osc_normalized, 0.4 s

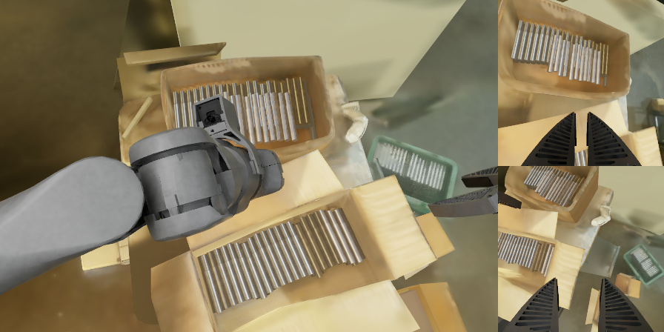R 498 -355 922, 14 28 -95, 50 -85 -17, 71. L 574 -81 869, 29 -31 -91, 11 -93 35, 19. Base. Camera 374 -15 1508, 31 -6 -95, -10 -99 3

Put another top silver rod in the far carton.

[0.000, 0.000, 0.000, 0.000, 0.000, 0.000, -0.20, -0.567, -0.408, -0.043, -0.161, 0.190, 0.137, 0.69, 0.000, 0.000, 0.000]
